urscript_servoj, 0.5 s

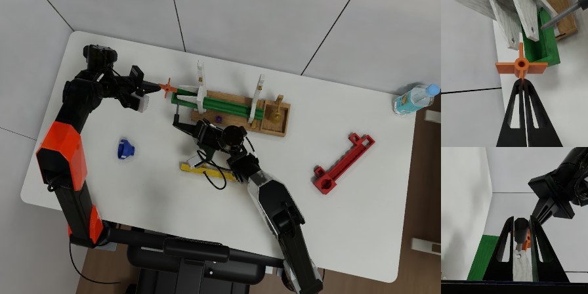R joints 43 132 -78 -56 40 -94, 363 128 131, 14 99 0, 0 0 100, 14. L joints -2 118 -109 44 -48 102, 449 209 158, 35 -74 -57, -75 14 -65, 3. Camera 163 -35 1047, 17 3 -98, 21 -98 1
servoj([0.7584, 2.3110, -1.3590, -0.9750, 0.6994, -1.6356]) # right
rq_move(218) # right
servoj([-0.0427, 2.0645, -1.8981, 0.7728, -0.8431, 1.7746]) # left
rq_move(246) # left

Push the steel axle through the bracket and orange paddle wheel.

rq_move(255) # right
servoj([-0.0761, 2.0508, -1.8585, 0.7183, -0.8221, 1.7362]) # left
rq_move(255) # left
